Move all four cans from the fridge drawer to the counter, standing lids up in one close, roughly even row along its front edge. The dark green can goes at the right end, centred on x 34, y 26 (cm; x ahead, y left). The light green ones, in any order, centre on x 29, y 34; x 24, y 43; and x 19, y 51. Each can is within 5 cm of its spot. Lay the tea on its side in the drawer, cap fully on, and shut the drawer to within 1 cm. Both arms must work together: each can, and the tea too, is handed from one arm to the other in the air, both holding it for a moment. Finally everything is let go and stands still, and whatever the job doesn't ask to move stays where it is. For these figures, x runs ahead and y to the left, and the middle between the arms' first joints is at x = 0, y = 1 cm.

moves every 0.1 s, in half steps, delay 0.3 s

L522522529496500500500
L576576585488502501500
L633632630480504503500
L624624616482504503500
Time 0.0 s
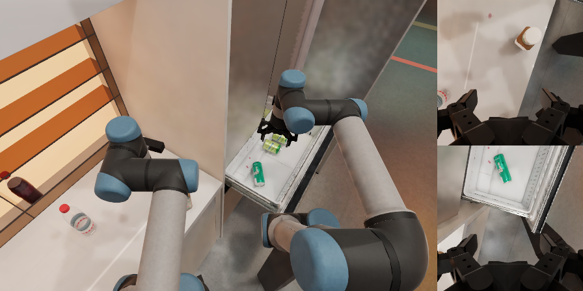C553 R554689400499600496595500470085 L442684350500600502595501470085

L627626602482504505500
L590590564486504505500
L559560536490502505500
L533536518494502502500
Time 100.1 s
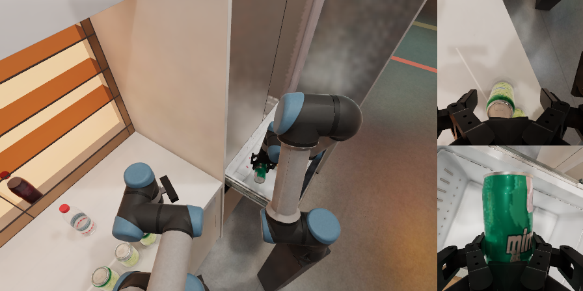C553 R554778424484597483403488523056 L447716337500600500552500415085

R465366422476534524490 L586408526507502487500
R460350414472536526490 L596398530511502481500
R467380430477530522490 L578416525509502485500
R467372426473530522490 L584412525511502481500
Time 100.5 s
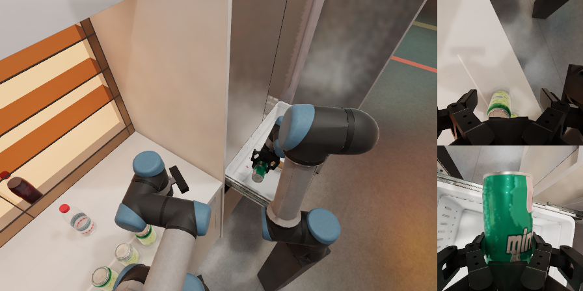C553 R550762415472593477409482537056 L456706340502600501551500414085

R465366422471532522490 L588408526511502481500
R462350414468534524490 L598398530513502479500
R469378432473528520490 L578416523509502483500
R467370428471528520490 L584410525511502481500
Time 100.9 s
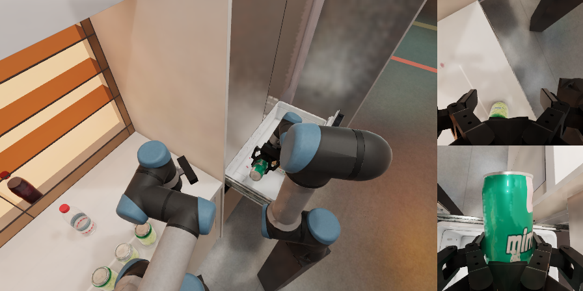C553 R546747406460587472417478551056 L466696344509599505551500414085

R465362426469528520490 L588406526511502481500
R463348418465532522490 L596398530513502479500
R470376434471526518490 L578418525509502483500
R467368430469526520490 L584412527511502481500
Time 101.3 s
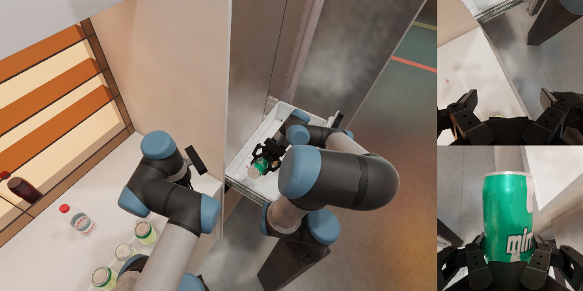C553 R542732397449579467426479564056 L476685347517598509550500414085

R467362426465526520490 L588408526511502479500
R463348418461528521490 L598398530513504477500
R470378434469522516490 L580416525511502481500
R467370430465522516490 L584412527511502481500
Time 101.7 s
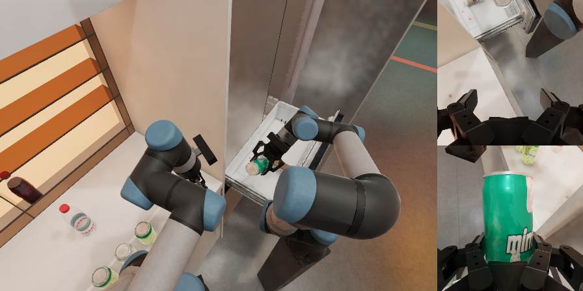C553 R539718389440571463434482573056 L485676350523596513550499413085

R467364426467520516490 L588406526511502481500
R463348418465520516490 L598398530513502479500
R470378434473516514490 L580416523511502483500
R468382438479512511490 L576418523509502483500
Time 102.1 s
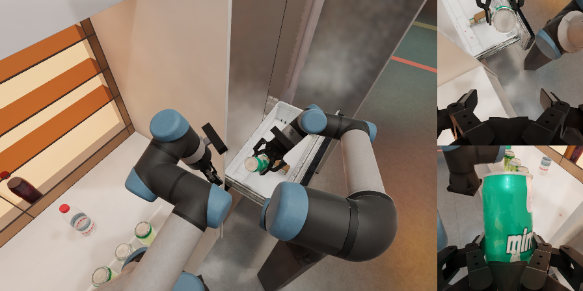C553 R535700379430559460444489582056 L496665354532593517549499413085

R466388444483510509490 L574422521509502485500
R465396452488508507490 L567428520507502487500
R463402458492506505490 L563432518507502489500
R468422468494504502490 L551444515505502492500
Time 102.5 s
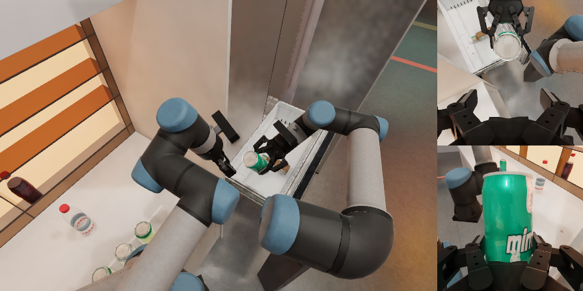C553 R531685371424549458450497587056 L506655357539590521548500412085

R472438476 L539456509504502494500
R481460483 L526468506
R487474491 L516478503
R492486495 L510486501
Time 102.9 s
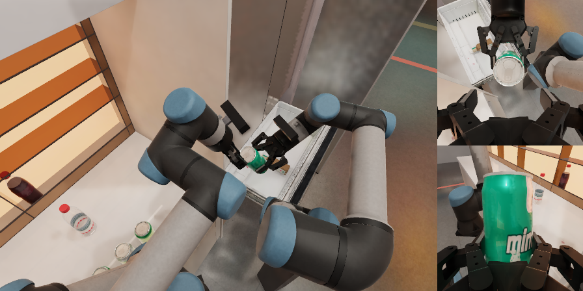C553 R527673366422545458452500588056 L514648359543587523547500412085

R496492496 L506490500
R496494496 L504492500
R496496496 L504494500
R498496496 L502496500
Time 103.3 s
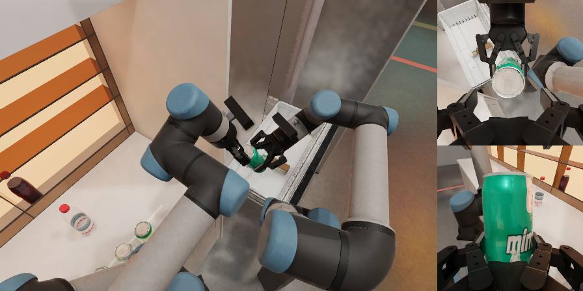C553 R526670365421545458453500588056 L516645360544587523547500412085

hold
hold
hold
hold
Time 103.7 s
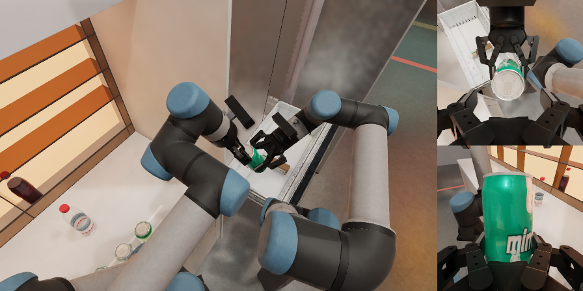C553 R525669365421545458453500588056 L516644360544587523547500412085

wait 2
R494490498
R488478495
R479462491
R473450488
R473444486
R471444484
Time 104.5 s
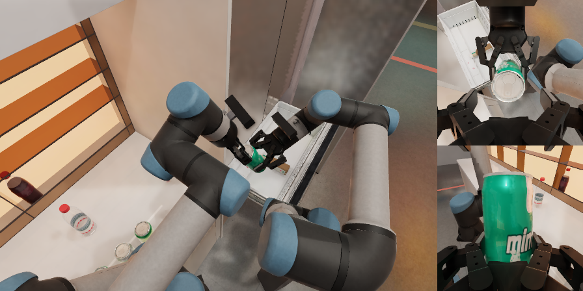C553 R525668364421545458453500588056 L516644360544587523547500412085

R475448486
R475454486
R479460487
R481464489
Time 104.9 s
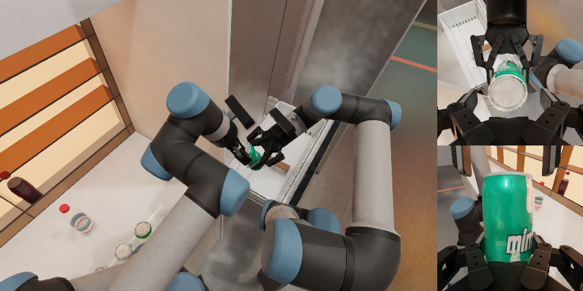C553 R521662363421545458453500588056 L516644360544587523547500412085

R486474493
R492482495
R494490496
R498494498
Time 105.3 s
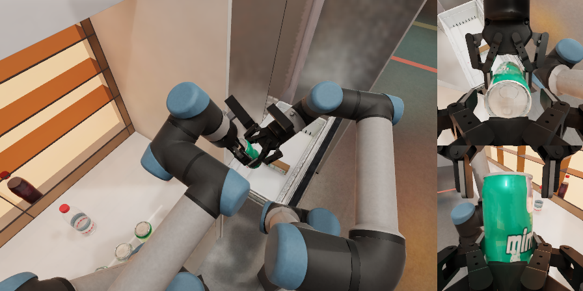C553 R519657361421545458453500588056 L516645360544587523547500412085

hold
hold
L500498500500500500460
L500498498500500500460
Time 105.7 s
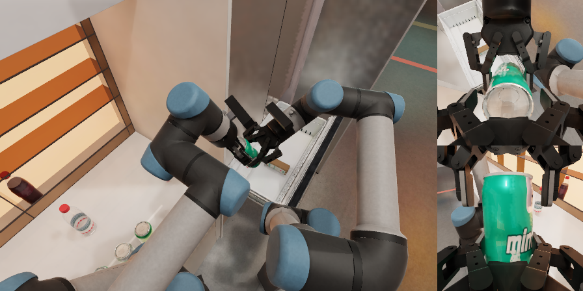C553 R518655361421545458453500588056 L516645360544587523547500412085

L500498500500500500460
hold
L500498500500500500460
L500498500500500500460
